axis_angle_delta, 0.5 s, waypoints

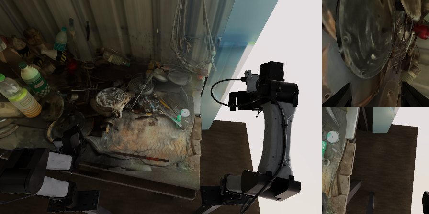R 274 -376 328, 48 0 -88, -2 -100 -1, 98. L 317 369 61, 83 29 -47, 44 19 88, 50. Camera -149 -49 940, 56 -1 -83, -3 -100 -1

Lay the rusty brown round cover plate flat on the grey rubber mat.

left position: 0.9 0.5 -2.6; rotation: -0.14 -0.91 0.39 5.7; gripper: 5.0
